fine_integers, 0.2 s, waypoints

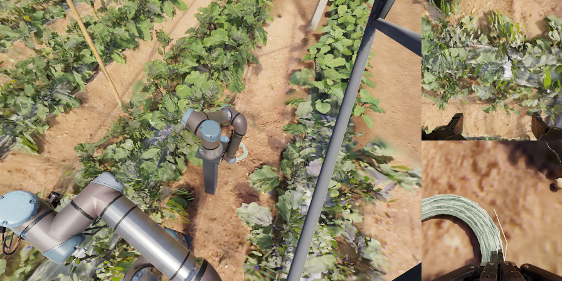R -124 -673 138, -38 -4 -92, -11 99 0, 2. L 366 362 1214, 46 -1 -89, -1 100 -1, 88. Camera -215 348 1941, 17 -52 -83, -95 -32 0
-12413,-67291,13775,1445,-27447,326,203,36595,36163,121433,-211,26669,-132,8758

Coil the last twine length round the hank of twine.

-12802,-67253,13374,1515,-27518,341,0,36596,36163,121433,-211,26669,-131,8760
